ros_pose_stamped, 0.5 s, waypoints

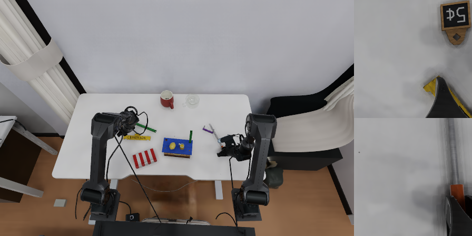R 310 -285 14, 47 19 -86, 38 -93 0, 11. L 413 309 39, 15 36 -92, 76 -64 -13, 31. Camera -135 -16 1090, 52 1 -85, 1 -100 -1
right_pose: {position: {x: 0.3098, y: -0.2850, z: 0.0142}, orientation: {x: -0.947, y: -0.185, z: -0.258, w: 0.050}}
right_gripper: {position: 0.0114}
left_pose: {position: {x: 0.4129, y: 0.3088, z: 0.0389}, orientation: {x: -0.894, y: -0.403, z: -0.143, w: 0.136}}
left_gripper: {position: 0.0309}

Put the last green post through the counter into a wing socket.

right_gripper: {position: 0.0000}
left_pose: {position: {x: 0.4574, y: 0.1972, z: 0.0493}, orientation: {x: -0.813, y: -0.542, z: -0.182, w: 0.109}}
left_gripper: {position: 0.0302}
